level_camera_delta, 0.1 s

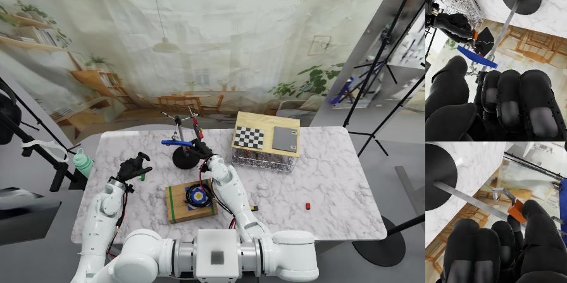R -154 1055 668, -97 -16 16, -9 -35 -93, 12, tips 7 -131 190, 20 -143 182, 11 -119 114, 15 -111 103, 21 -115 96. L -318 981 539, 85 42 30, -26 -16 95, 29, tips -31 137 201, -21 164 200, -11 118 119, -7 115 105, 2 117 92. Camera 1290, -2 83 56, 100 3 0

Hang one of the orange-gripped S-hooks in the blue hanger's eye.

R501491496500500500488t499500500i500500500 L500500500500500500499t500500500
